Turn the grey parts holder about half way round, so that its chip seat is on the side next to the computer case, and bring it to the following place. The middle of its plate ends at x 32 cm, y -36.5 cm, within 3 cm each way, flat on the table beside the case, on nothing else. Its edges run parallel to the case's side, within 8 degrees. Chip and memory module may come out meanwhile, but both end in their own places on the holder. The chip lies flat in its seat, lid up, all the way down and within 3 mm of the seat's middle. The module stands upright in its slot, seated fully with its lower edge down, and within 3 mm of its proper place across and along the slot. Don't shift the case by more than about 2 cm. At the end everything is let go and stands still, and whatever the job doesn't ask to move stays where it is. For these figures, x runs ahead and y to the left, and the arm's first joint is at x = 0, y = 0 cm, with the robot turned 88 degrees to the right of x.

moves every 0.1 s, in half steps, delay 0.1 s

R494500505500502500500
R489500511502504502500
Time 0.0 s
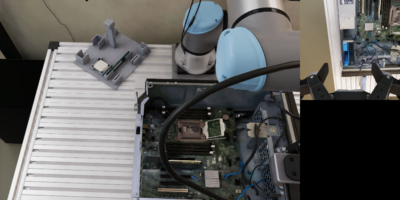C559 R562643283497600500507500600088

R474500525502510504500
R464498536504516504500
R445498554505522506500
R436498563507526505500
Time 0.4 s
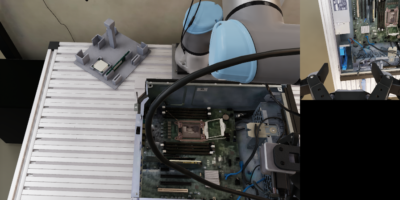C559 R559643286496600502512499599088

R422498579507532509500
R414498585509536509500
R402498599511540511500
R396498605511542511500
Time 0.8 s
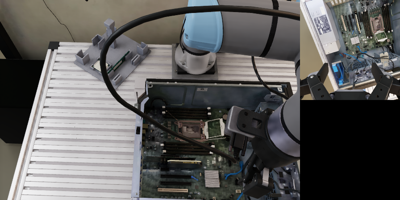C559 R544643301492599509534494594088

R387498614511546513500
R384498619511548513500
R376498624513550513500
R376498626513552513500
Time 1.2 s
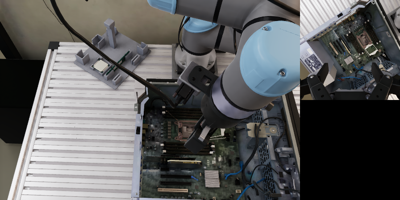C559 R523643322488597520560491580088

R374502626513552513500
R376508626513552513500
R380528623513550513500
R384542621513548513500
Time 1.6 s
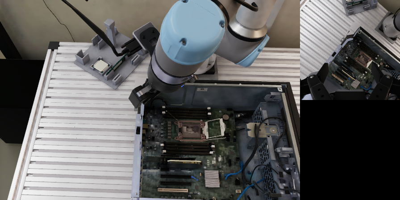C559 R500644345489594532583491555088

R391566612511546513500
R395576608511544511500
R406596596509540511500
R413604590509536509500
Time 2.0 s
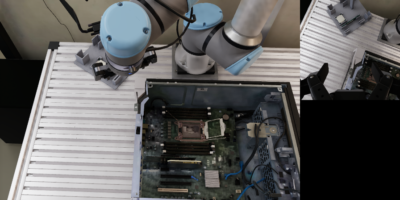C559 R480656365493591541596495529088

R427616574509530509500
R436618565509526507500
R453618549507520505500
R462614540504516504500
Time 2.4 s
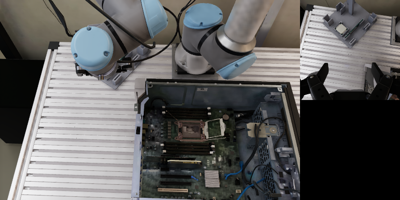C559 R467677379496588547599499510088

R478606522502510502500
R487598513
R496582504
R498570502
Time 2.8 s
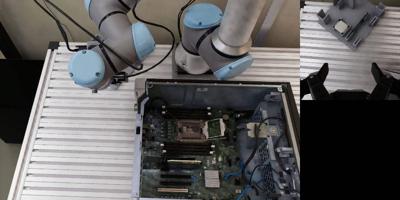C559 R463696383498587549600500504088

R500548500
R500534500
R500514500
R500506500
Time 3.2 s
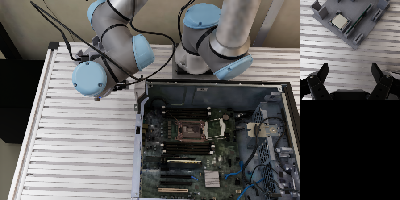C559 R463704383498587549600500504088

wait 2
R501502506502500500500
R501506510506500501500
R500516522512500501500
R501524530516500500500
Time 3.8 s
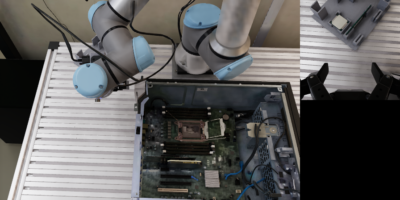C559 R463705384498586551600500504088

R505532544522500500500
R505536550526500501500
R506540556532500503500
R504542558532500503500
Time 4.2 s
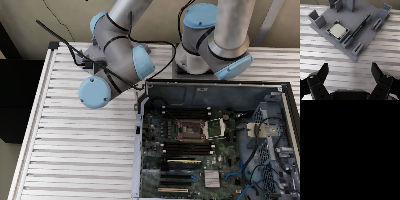C559 R464711392497578563600500504088

R504542558532500501500
R504540556530500501500
R503534548526500501500
R502530542522500502500
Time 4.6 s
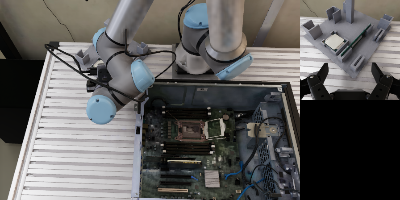C559 R465718402497564577600500504088

R501520528514502501500
R502514520510502499500
R501506508
R498504504
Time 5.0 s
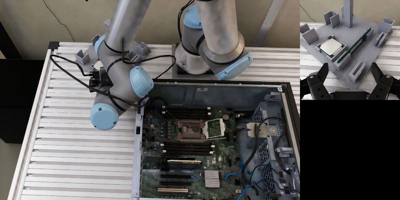C559 R465722407497557582600500504088

R498500500500500500460
R498500500500500500460
R498500500500500500460
R498500500500500500460
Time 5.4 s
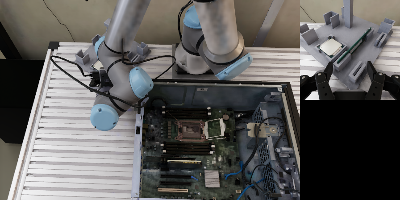C559 R465722408497556583600500504069

R498500500500500500460
R500500500500500500460
R500500500500500500460
hold
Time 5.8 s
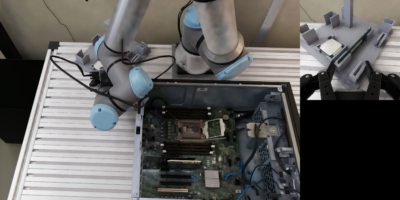C559 R465722408497556583600500504065

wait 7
R500498496
R497496494
R494494483
R491494475
R485494457
R483498450
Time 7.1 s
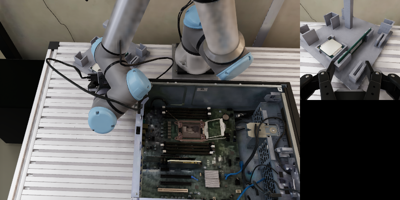C559 R464721404497556583600500504065

R477498434
R476500428
R473500414
R472502408
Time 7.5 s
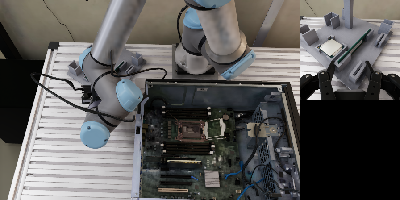C559 R460721393497556583600500504065

R471500398
R471500396
R472500388
R472502386
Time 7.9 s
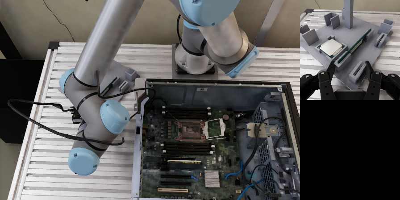C559 R454721374497556583600500504065

R474500382
R476500382
R480500381
R482502383
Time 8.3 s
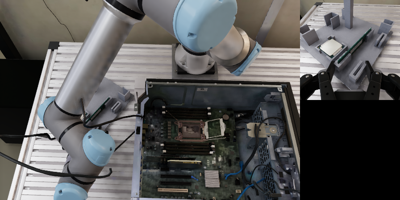C559 R449721353497556583600500504065

R486502389
R489502393
R494500400
R496500404
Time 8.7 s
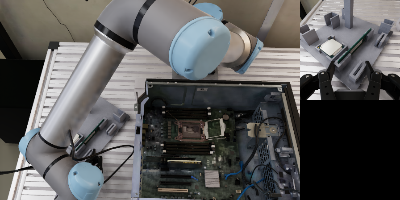C559 R447721333497556583600500504065

R499500414
R500502422
R499502436
R500502444
